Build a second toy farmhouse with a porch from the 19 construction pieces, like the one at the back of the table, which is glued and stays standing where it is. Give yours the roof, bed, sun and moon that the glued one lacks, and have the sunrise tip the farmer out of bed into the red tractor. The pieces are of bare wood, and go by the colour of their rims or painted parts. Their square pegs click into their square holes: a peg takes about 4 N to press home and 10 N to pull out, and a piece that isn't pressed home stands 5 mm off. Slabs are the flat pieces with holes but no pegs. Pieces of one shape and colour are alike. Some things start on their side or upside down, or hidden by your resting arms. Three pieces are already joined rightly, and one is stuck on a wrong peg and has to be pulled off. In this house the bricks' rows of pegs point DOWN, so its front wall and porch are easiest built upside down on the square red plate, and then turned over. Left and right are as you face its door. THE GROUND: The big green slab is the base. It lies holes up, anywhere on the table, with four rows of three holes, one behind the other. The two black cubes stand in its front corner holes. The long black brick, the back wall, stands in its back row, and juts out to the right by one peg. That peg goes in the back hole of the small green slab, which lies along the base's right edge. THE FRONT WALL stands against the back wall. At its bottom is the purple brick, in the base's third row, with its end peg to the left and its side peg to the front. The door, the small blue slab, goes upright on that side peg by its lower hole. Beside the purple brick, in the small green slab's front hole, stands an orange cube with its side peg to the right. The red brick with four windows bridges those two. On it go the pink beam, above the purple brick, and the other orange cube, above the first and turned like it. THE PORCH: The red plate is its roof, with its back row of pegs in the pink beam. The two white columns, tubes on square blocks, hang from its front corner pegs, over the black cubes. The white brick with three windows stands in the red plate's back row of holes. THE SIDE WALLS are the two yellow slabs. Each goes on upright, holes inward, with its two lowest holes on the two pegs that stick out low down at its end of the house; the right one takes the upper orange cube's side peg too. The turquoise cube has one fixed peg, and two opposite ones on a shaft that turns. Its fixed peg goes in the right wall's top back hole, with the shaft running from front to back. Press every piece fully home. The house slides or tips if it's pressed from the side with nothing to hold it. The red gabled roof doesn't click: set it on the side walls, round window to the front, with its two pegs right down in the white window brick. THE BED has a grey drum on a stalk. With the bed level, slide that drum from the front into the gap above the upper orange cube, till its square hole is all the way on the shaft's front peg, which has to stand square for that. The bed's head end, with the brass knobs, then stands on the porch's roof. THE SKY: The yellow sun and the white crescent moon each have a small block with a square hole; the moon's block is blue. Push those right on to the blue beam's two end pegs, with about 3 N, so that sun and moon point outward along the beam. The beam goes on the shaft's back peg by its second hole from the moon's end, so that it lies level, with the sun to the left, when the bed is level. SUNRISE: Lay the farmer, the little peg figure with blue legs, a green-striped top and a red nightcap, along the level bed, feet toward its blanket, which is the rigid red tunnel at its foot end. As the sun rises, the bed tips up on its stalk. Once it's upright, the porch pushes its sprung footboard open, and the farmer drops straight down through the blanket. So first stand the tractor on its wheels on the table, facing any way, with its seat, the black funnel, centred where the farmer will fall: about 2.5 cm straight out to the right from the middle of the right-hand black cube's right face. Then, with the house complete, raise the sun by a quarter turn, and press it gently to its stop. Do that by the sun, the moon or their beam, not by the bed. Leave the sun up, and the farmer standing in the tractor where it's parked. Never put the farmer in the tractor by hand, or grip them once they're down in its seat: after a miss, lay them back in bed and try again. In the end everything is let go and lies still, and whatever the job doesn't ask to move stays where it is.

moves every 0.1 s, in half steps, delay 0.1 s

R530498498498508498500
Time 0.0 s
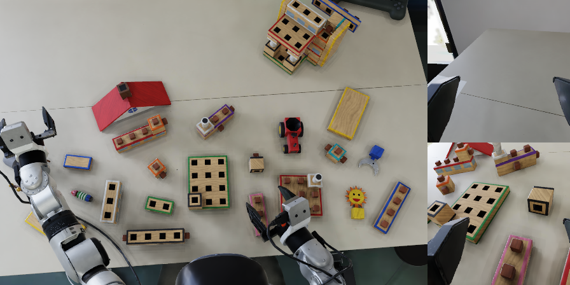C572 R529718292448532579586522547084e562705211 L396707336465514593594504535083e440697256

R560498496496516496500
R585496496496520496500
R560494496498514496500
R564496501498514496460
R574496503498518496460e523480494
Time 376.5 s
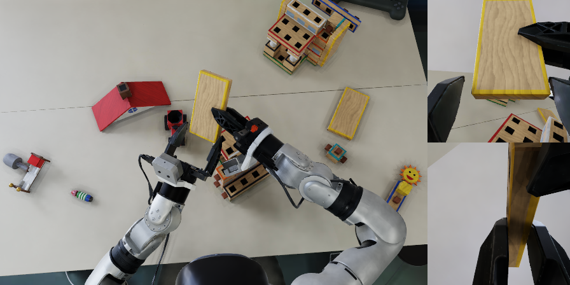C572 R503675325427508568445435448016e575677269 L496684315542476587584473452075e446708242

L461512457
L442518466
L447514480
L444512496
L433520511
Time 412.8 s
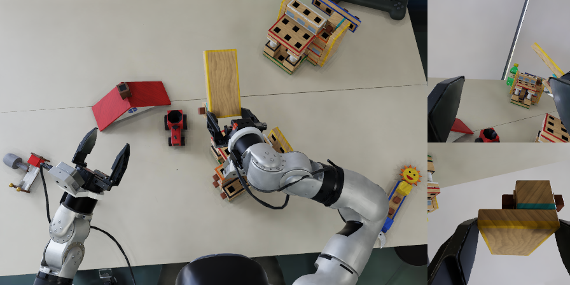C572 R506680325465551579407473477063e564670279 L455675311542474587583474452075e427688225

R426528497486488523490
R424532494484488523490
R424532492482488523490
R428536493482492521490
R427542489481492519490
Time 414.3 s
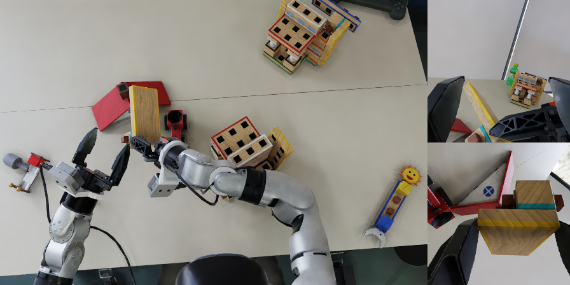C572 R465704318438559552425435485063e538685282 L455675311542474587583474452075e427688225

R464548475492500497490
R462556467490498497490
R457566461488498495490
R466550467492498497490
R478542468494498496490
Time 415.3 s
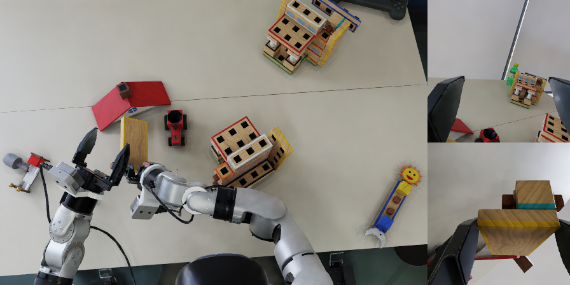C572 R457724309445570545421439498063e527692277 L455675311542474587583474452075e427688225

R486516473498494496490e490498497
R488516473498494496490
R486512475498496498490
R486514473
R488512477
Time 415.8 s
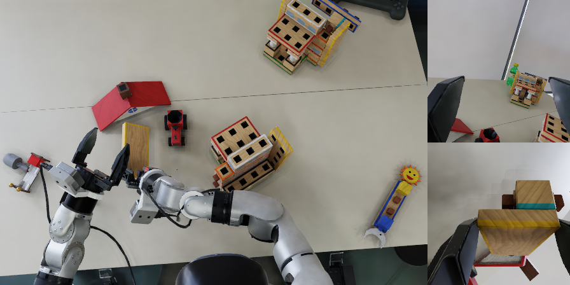C572 R457726307446572544420440499063e527692276 L455675311542474587583474452075e427688225

R489506481
R489502483500494498490
R487502481500494500490
R487502481500494500490
R485500481500492500490
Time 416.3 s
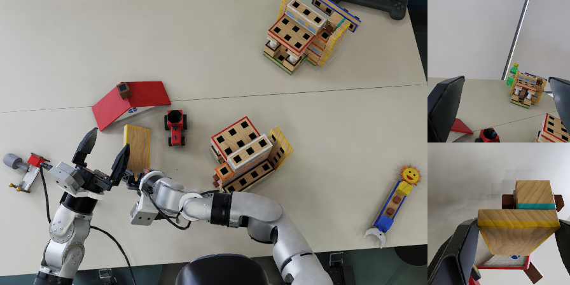C572 R457728306447573544419441500063e526693276 L455675311542474587583474452075e427688225

R489500485500494500490
R493500491
R496498496
hold
hold
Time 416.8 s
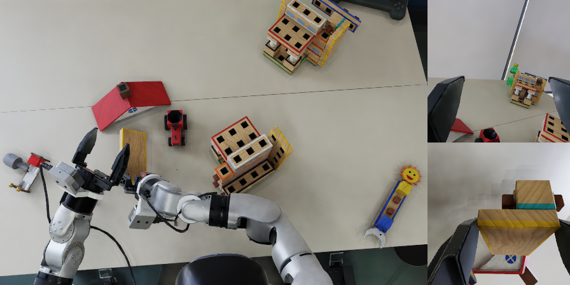C572 R455728304446573543419441498063e525693275 L455675311542474587583474452075e427688225

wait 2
R500506502
R500510504502502502490
R500516504
R502516504
R502514504
R502512504
R502510502
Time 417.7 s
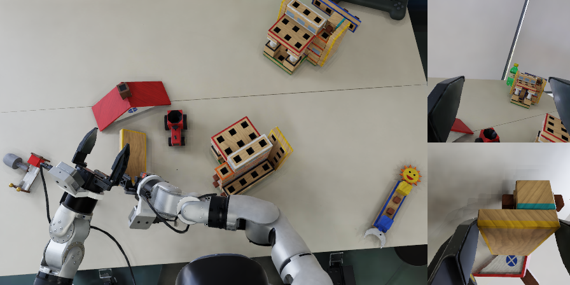C572 R455730304445572544420440498063e525693275 L455675311542474587583474452075e427688225

R502506502
R502504500
R502504500
R502504500
R502504500
R502504500
R502504500
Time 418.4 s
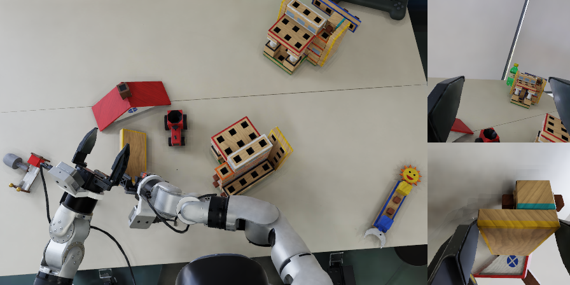C572 R455730305445571544420440498063e525694274 L455675311542474587583474452075e427688225

hold
R502504498
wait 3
R502502498500500500514
R502502500500500500514
R500500500500500500510
hold
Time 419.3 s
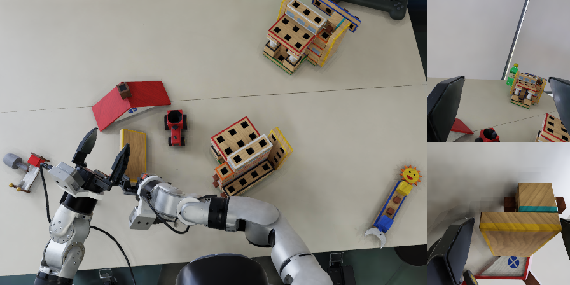C572 R455731304445571544420440498075e525694274 L455675311542474587583474452075e428688225

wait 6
R511484493 L485492487506494498500
R521470484 L472484472512488495500
R522458474 L460454477525482492507
R520456471 L457428489533480490507
R514464477 L464438497527482492500
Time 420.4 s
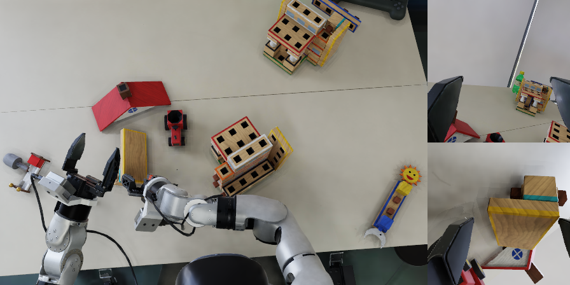C572 R460727302447573544419442499075e530695276 L449670308532464587586474457081e429690222

R524468468 L460448497523482492500
R539470455 L456452495521482490500
R546468447 L454450495521480488500
R552468450 L452452492521480486500
R556470452504496504500 L451452490523480486500
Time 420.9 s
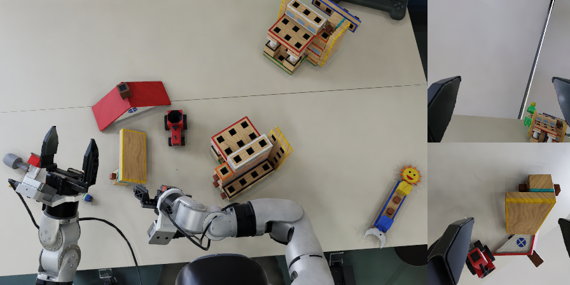C572 R469722293447573543419442499075e539697275 L440659308517448584590473465082e430692224

R559472456 L453456488521482488500
R563474463 L451458486521480486500
R569476467e567488495 L449460484521480484500
R568476473e569482495 L451462484521480484500
R568480475 L451466482519482485500
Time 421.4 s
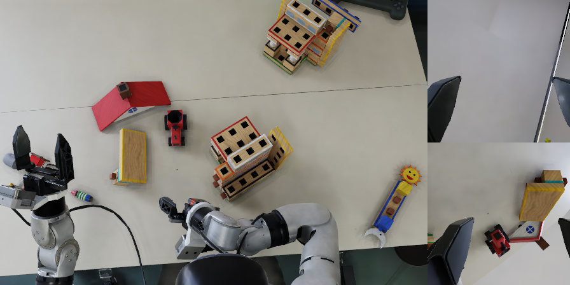C572 R486718288448573545418442498075e554696273 L429650305499435576591467474082e431695227

R570480479498496504500 L451470480519482483500
R568482481498496506500 L453472479519482483500
R567480489500494506500 L453476479519482481500
R567482491500494506500 L454480477517482483500
R567482495498496506500 L456482477517482483500
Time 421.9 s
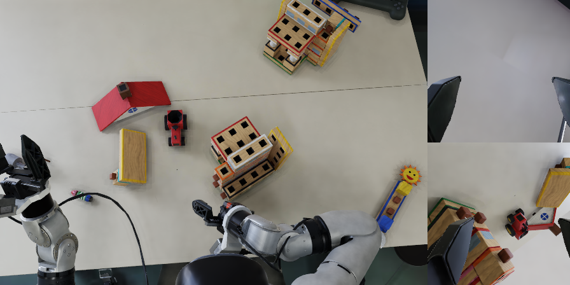C572 R504715287449573545418443499075e572686266 L419645301480427565589458480082e433698230

R561482494497494508500 L458486477517482483500
R564482505500494506500 L456488477517482481500
R561482511502494504500 L458492477515484481500
R557484516500494506500 L460494477515484481500
R560488525498496506500 L462498477516484479500
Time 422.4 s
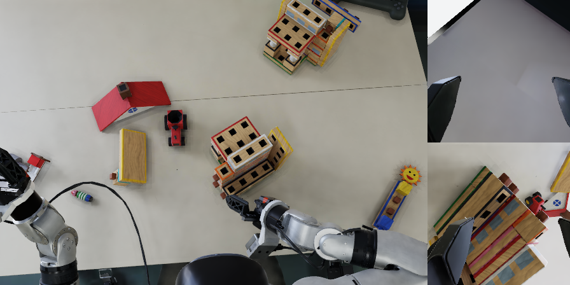C572 R519712289448572545418443497075e585671253 L410642296463424553585449486082e434700233

R564490529496498504500 L463500479516484479500
R559492538496498504500 L465506479516484479500
R557494548 L465510481514486479500
R552492554 L469514482512486479500
R535494537 L467518482514486475500
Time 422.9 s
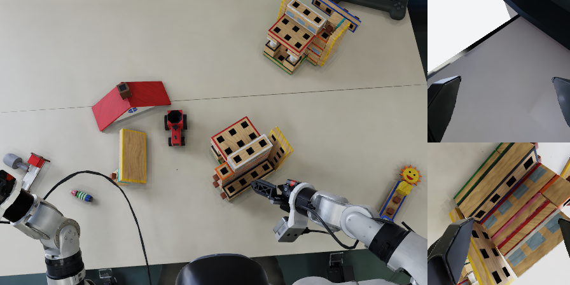C572 R531710297446572543419441496075e585659248 L401643291444427539576436489082e437702238

R517498515 L465524479518484471500
R506498504 L463534479518482467500
R502496504 L467538482517482465500
R502496502 L475546486515484463500
R502496502 L481550491515486465500
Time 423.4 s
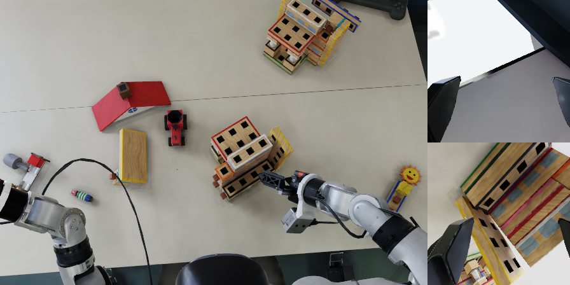C572 R534710300446572542419441496075e585660248 L391651286422441521558419488082e442705245

R502498502 L488556497513488465500
L494558504513490463500
L505562510511490463500
L513562513511492463500
L521564520509494463500
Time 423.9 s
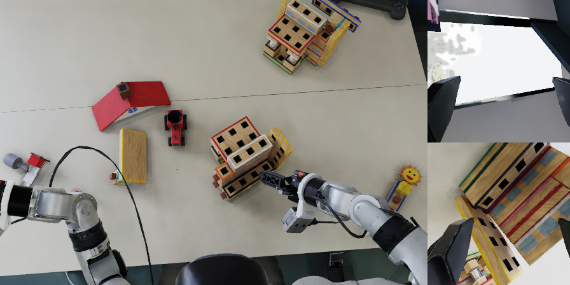C572 R534710300445572543420441497075e585660248 L388667284404471505528406483082e450706253

L528564524509496463500
L538562531507498462500
L544562535507500462500
L536534529504502478500
L542530531503502480500
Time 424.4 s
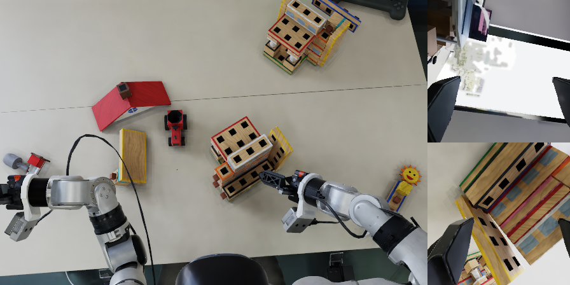C572 R534710300445572543420441497075e585660248 L393683287400503499498403477082e459706260

L550532536504504478500
L549528538503504480500
L553526538501506480500e546488523
L559526540502508478500
L559522540503508480500
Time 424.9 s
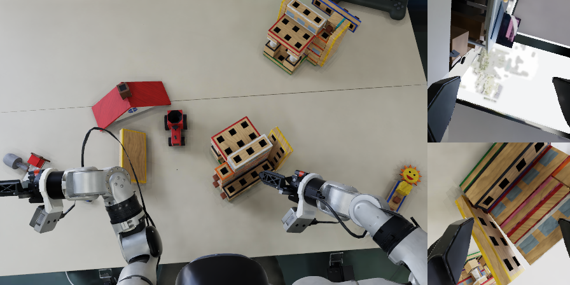C572 R534710300445572543420441497075e585660248 L400693291403522499479405476082e466704264

L561514541503508482500
L571514545503510480500
L575514546501510480500
L579510542501512482500
L581506542501512482500
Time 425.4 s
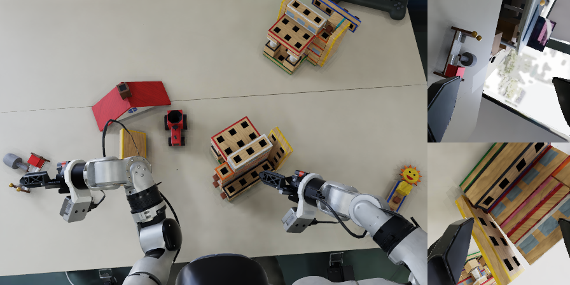C572 R534710300445572543420441497075e585660248 L415704298411546502455414476082e476700268

L585506544501514482500
L560492534503512492500
L560488532502512494500
L570486535503514490500
L587490541503516486500e554464504
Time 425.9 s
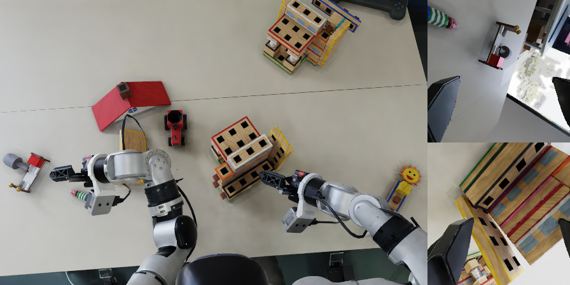C572 R534710300445572543420441497075e585660248 L427709302419559505442421480082e483697269

L562484531502514494500e542472503
L562482527502514494500
L568480527502516494500
L586478532503518490500
L564478527502514496500
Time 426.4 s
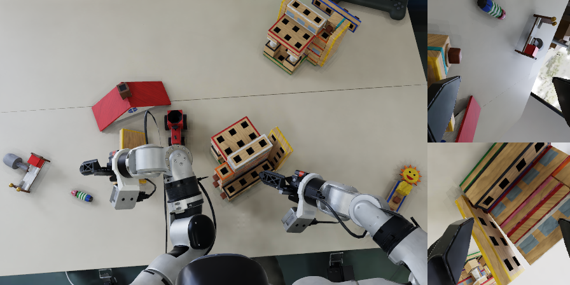C572 R534710300445572543420441497075e585660248 L444714305431572509427432487082e492692269

L562476525502514496500
L570478523504518496500
L578474524504518494500
L564474523504516496500
L538484523506512502500
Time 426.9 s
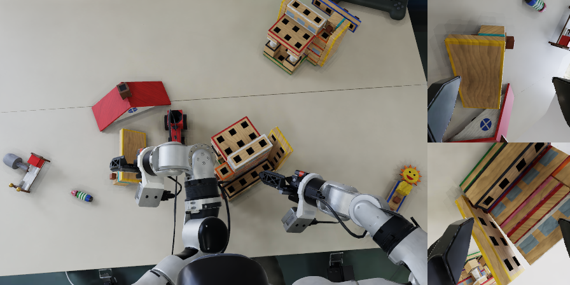C572 R534710300445572543420441497075e585660248 L458715307440580511420441495082e497688267

L521498520508510507500e508496497
L516502523510510507500e504500496
L512496525510510507500
L516494523510510505500
L510486525509510509500
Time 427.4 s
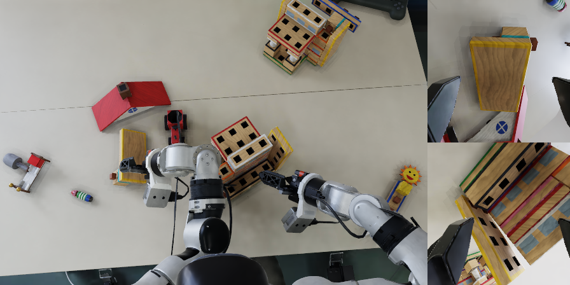C572 R534710300445572543420441497075e585660248 L459721307442581510419442497082e497688267

L510486525509508509500
L510486525509510509500
L510486523510510507500e510492497
L510480523510510507500e516488495
L507478521512506507500
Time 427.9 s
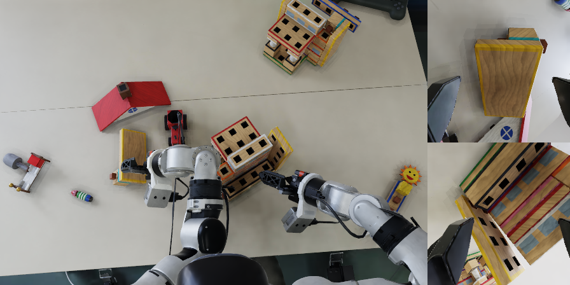C572 R534710300445572543420441497075e585660248 L460724308442581511419442497082e496689267

L507474521510506507500
L506468523511506509500
L507468521511508509500
L506468523511508509500
L503472518510506507500
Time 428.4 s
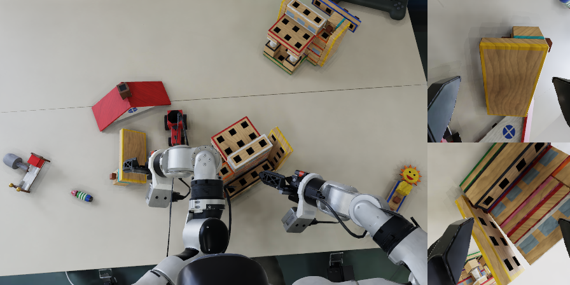C572 R534710300445572543420441497075e585660248 L460723309441580513419441497082e497688267

L503482510506504504500
L502490504
L500492504
hold
hold
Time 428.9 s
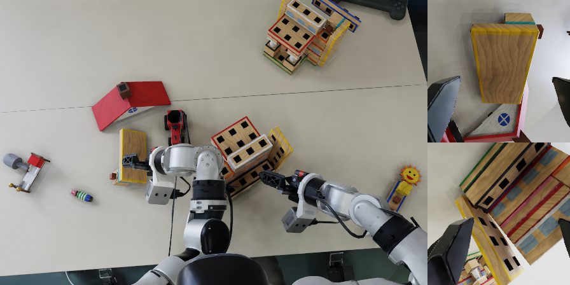C572 R534710300445572543420441497075e585660248 L460721310440578516421439497082e498688267

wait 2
L498506502
L494510506
L495516508498502500500
L496522506
L496524504e500494502
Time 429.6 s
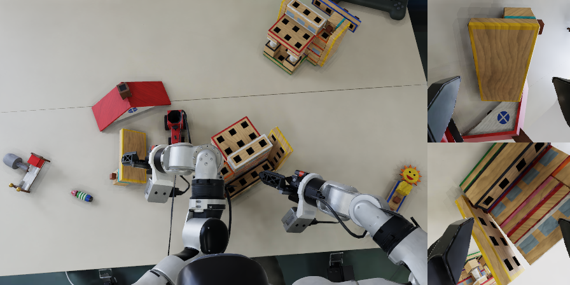C572 R534710300445572543420441497075e585660248 L460721312439577517421439497082e497688268

L496524504496502498500e504492502
L490530503
L488532503
L488522503
L490524501
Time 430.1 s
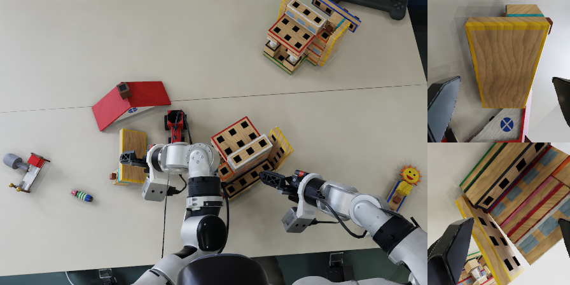C572 R534710300445572543420441497075e585660248 L458725313439577517421438498082e496688268

L492522499
L490526499
L492522499
L492522499e502496502
L492524499e502494502
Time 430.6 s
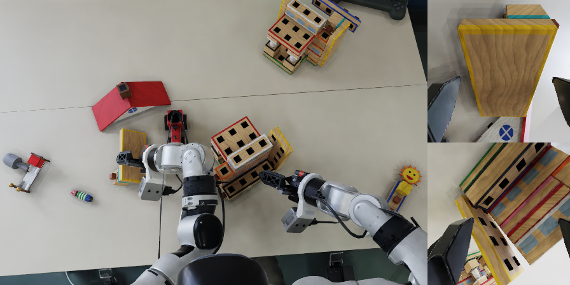C572 R534710300445572543420441497075e585660248 L455728314439577517421438498082e495689269

L494518500
L496510498
L498506496
L500508496
L500506496498500498467
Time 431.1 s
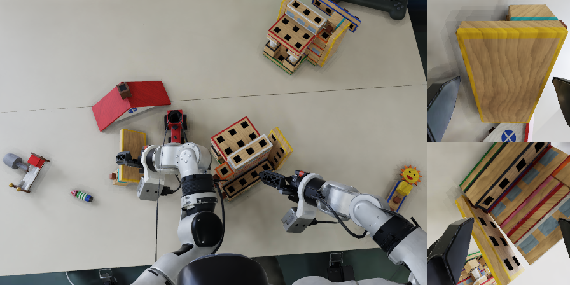C572 R534710300445572543420441497075e585660248 L454730314439578517421439499082e495688269

L500508496498500498467
L500504498500500500480
L502506498500500498487
L502506498500500498487
L502506498498500498487
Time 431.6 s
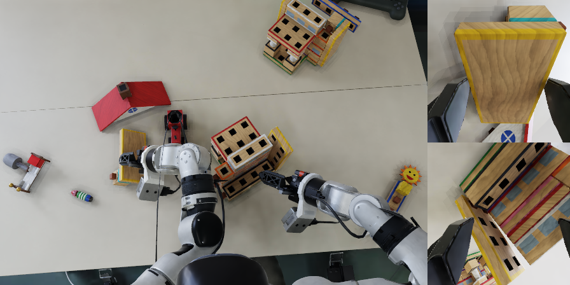C572 R534710300445572543420441497075e585660248 L454730314439577517421438499063e495688269

L500506498
L500504498
L500504498
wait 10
R530494498 L500478498
R560488498 L500452498
R550492496 L500454498
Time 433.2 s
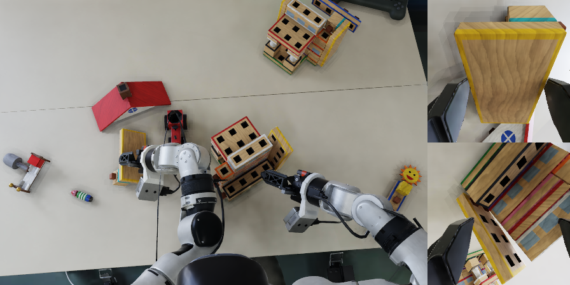C572 R537709300445571544420441497075e585659247 L455729314441579517420441500063e495688269

R542502499 L477434492503498508490
R540510503 L463422487505498508490
R558514508 L451406480505498510490
R542512505 L461426485505498510490
R522508500 L448440494507498519490
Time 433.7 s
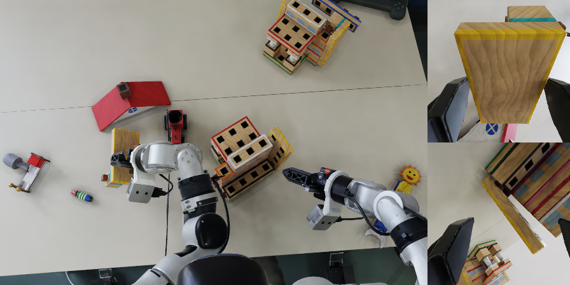C572 R549709302445571544420441496075e585656245 L450718310442580516419441499063e497687269

R506506496 L435446505508500527490
R502504496 L421440510510500533490
R502504498 L439448510510500529490
R502504498 L443446510510502529490
L437444511510502531490
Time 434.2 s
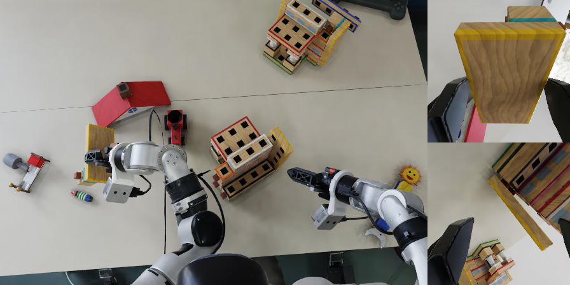C572 R549710301445572543420441496075e585656245 L439712310432571518428431498063e495688269

L425436513511500535490
L423430512511500539490
L429428511511504539490
L437430509509504537490
L439424508511504539490
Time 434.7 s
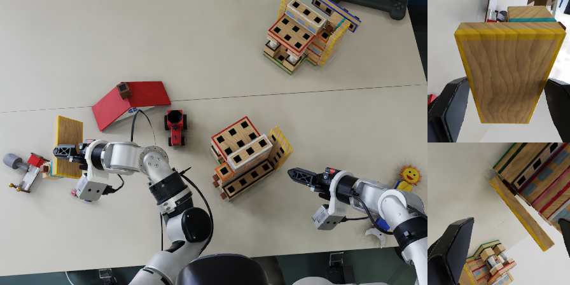C572 R550710301445572543420441497075e585656245 L423703311418554521444417495063e489690271

L439418506511502541490
L450426504509502537490
L452422504507504539490
L452416502507504541490
L460424501507504537490
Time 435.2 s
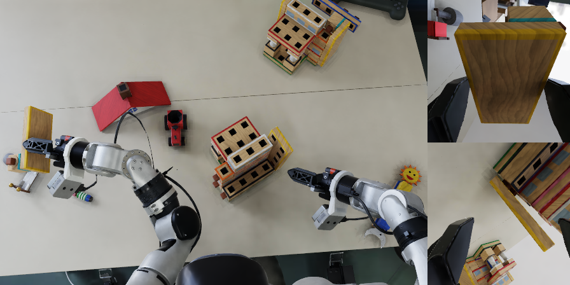C572 R550710301445572543420441497075e585656245 L411693312408532524466406494063e483693272

L464420501507504539490
L464414501507506543490
L472424500507504535490
L480422503507506537490
L480414501507506543490
